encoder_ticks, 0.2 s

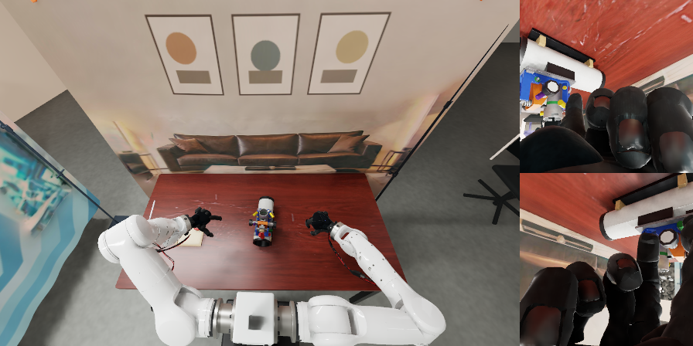R joints -93 -7 72 -110 -26 -19 -9, 407 -247 246, -16 43 -89, -94 -33 1, 19, tips -49 -141 167, -23 -164 159, -30 -151 102, -14 -149 95, -2 -130 70. L joints -52 -60 109 -113 -10 -12 53, 411 255 246, -14 -40 -91, 94 -34 0, 74, tips -58 112 204, -35 197 198, -1 133 118, 2 131 100, 14 126 83. Camera -71 -30 1282, 63 4 -77, 4 -100 -2
989,1965,2866,798,1751,1834,1945,19,-49,-141,167,-23,-164,159,-30,-151,102,-14,-149,95,-2,-130,70,1458,1361,3287,764,1939,1915,2653,74,-58,112,204,-35,197,198,-1,133,118,2,131,100,14,126,83

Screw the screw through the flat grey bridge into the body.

995,1956,2866,798,1717,1838,1940,21,-49,-141,167,-23,-163,158,-30,-151,102,-14,-149,95,-3,-130,70,1458,1361,3287,764,1939,1915,2653,76,-57,112,204,-35,197,198,-1,133,118,2,131,100,14,126,83
